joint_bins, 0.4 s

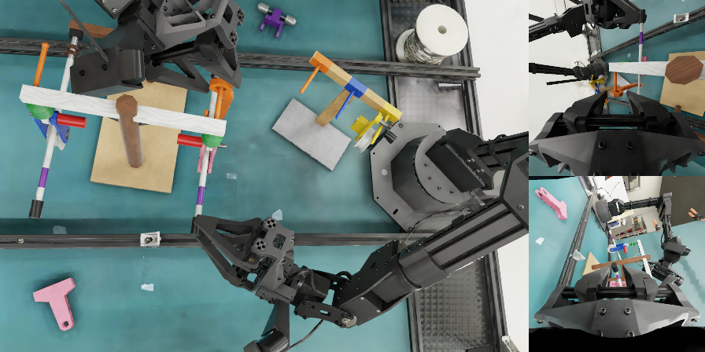R joints 43 13 41 -103 74 71, -110 -62 159, 45 89 -9, 26 -3 97, 27. L joints 17 13 -6 140 -52 -42, 60 -69 241, -34 -64 -69, 9 71 -70, 42. Camera -171 -3 758, 22 -22 -95, -3 -97 22

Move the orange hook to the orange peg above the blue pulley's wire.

126 128 127 127 127 128 83 128 129 128 128 129 128 136
